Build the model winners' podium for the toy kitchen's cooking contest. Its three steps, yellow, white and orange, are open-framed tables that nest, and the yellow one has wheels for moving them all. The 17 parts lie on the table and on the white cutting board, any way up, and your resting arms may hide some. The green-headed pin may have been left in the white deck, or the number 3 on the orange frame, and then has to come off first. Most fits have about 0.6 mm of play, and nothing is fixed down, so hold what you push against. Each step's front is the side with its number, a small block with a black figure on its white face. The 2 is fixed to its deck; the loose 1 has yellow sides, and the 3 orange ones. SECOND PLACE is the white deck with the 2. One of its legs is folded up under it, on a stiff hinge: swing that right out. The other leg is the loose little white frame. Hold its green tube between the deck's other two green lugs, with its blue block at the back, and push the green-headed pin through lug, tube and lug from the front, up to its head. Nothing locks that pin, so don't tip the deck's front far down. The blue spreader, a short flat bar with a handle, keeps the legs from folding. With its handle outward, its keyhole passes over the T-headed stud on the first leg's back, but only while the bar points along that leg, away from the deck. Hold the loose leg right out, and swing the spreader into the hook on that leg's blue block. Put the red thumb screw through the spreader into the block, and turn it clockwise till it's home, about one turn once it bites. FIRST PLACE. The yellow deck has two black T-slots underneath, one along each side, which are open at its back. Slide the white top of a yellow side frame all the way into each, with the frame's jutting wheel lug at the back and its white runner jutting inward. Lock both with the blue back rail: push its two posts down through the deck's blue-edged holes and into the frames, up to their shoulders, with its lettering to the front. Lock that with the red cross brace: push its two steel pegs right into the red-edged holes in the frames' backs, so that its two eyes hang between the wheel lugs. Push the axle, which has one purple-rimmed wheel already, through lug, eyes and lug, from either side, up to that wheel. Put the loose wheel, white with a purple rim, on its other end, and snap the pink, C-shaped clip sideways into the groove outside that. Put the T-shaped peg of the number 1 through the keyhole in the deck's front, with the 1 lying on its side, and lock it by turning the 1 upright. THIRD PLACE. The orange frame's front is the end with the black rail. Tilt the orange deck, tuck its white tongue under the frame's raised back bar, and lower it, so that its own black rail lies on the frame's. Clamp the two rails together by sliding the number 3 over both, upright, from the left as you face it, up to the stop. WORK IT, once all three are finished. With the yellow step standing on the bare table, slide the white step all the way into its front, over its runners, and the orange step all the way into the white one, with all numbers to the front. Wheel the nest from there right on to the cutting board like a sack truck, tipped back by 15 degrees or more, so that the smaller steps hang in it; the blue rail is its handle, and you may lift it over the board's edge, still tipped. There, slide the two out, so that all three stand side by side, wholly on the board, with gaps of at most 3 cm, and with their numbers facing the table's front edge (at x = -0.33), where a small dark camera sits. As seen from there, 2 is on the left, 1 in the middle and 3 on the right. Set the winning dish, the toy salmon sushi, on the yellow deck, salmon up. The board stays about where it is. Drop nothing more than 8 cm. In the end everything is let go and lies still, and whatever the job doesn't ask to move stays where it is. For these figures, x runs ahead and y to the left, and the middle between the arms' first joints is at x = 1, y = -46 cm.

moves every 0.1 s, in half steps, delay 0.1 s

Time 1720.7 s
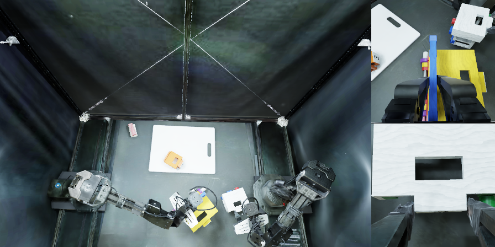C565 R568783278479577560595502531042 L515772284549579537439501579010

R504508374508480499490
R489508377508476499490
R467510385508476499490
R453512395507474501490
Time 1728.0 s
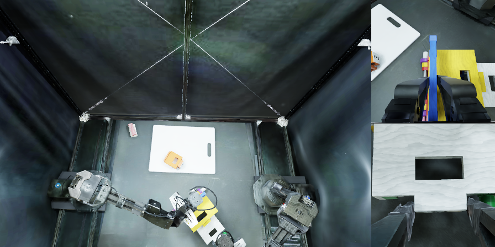C565 R541792247459574554579498562042 L515772284549579537439501579010

R491496521
R493496518
R496498515
R500498510
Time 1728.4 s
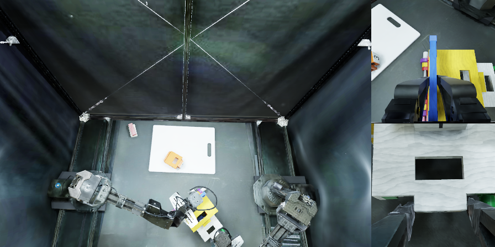C565 R538792250459574554579498562042 L515772284549579537439501579010

R502498507
R502498501
R501498496
R501498496
R501498496
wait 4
R499498507
R498498519
R491498524
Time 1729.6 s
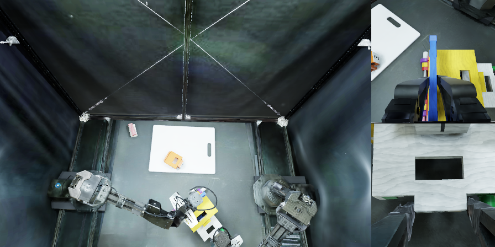C565 R538792251459574554578498562042 L515772284549579537439501579010

R487498528
R484500533
R482500532
R482498532
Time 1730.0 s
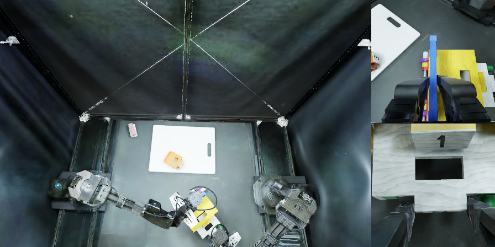C565 R535792254459574553578498562042 L515772284549579537439501579010

R484500533
R484500533
R484500533
R487500528
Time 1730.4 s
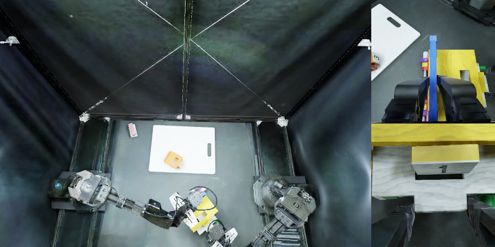C565 R532792258459574553578499562042 L515772284549579537439501579010

R491500524
R498500519
R500500513
R501502506
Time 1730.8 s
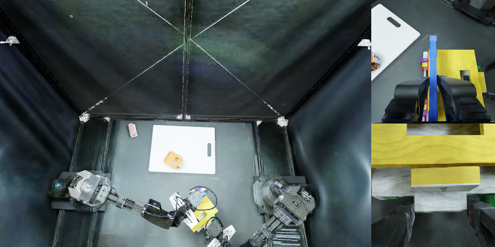C565 R530792260459574553578499562042 L515772284549579537439501579010

R499500502
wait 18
R505506504498500499514
R508508506501500498507
R508508506501500498505
R509508508
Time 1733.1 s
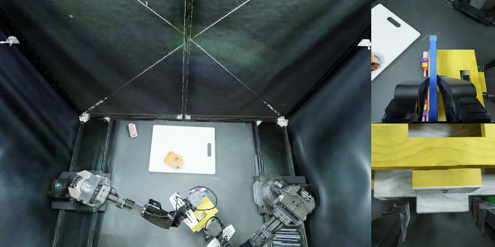C565 R530792261459574553578499562050 L515772284549579537439501579010

R505498497498500499500
R502488488496498502500
R505478484
R510472478
R526462477
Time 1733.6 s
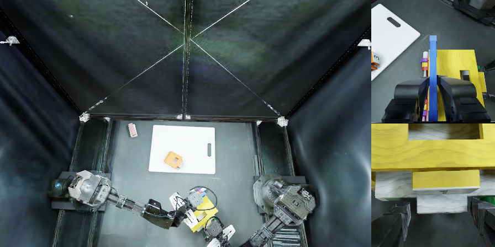C565 R530791260459574553578499562049 L515772284549579537439501579010

R538456479497496500500
R544438487487488510500
R545422495476484520500
R547414518466478529500
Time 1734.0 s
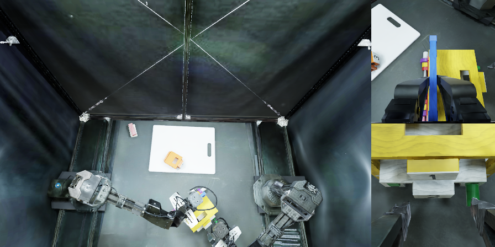C565 R534784258456574551577502564049 L515772284549579537439501579010

R548414536460474537500
R526430563463480539500
R504448583470488537500
R474470608479502535500
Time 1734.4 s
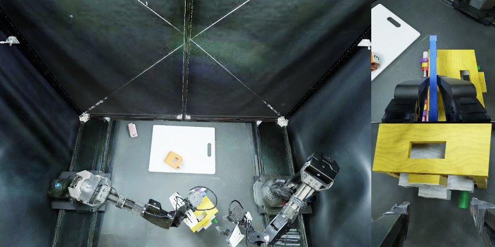C565 R541767263435571527565533569049 L515772284549579537439501579010

R453484624486510533500
R454494633495512529508
R462498636497510526508
R462516626507506513505
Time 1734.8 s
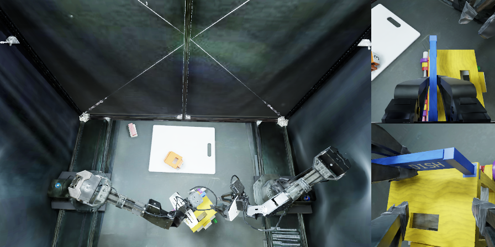C565 R534760284421557523557555561051 L515772284549579537439501579010

R457530614515502504500
R438536596522498495500
R419538584527494489500
R414548577528490481500
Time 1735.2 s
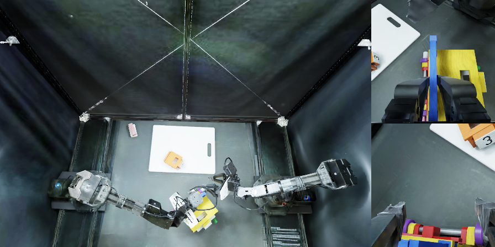C565 R524762308418549531556553564056 L515772284549579537439501579010

R419558578526488477500
R435576584524488473500
R445584587520490472500
R457586576520488472500
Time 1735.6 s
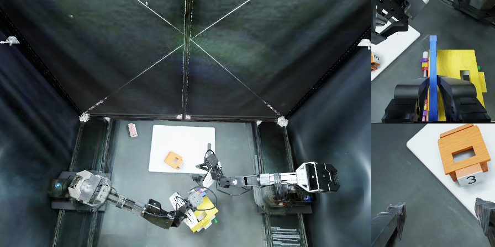C565 R511772322423554535557534575056 L515772284549579537439501579010

R464588566521486471500
R467578538527484476500
R469570516530480478500
R476550498527482486500
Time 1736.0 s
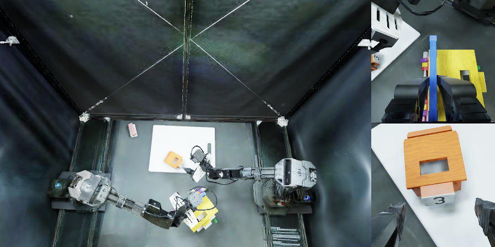C565 R504786333430561538555512583056 L515772284549579537439501579010

R480536489520486491500
R489518488511492496500
R495508491
R499504494
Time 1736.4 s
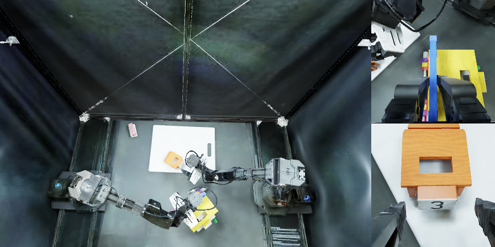C565 R502792333430560540549499587056 L515772284549579537439501579010

R503502497497502500500
hold
hold
R501502496
